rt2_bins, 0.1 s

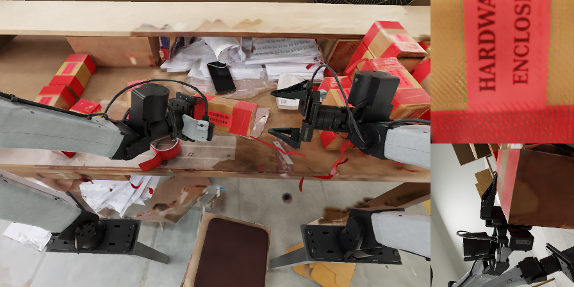R 257 -129 184, 30 94 -19, -36 -8 -93, 98. L 318 64 114, 70 -57 -42, -47 8 -88, 79. Camera -82 1 553, 56 3 -83, 3 -100 -1

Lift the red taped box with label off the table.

0 128 130 128 129 128 128 0 128 127 130 126 125 128 156
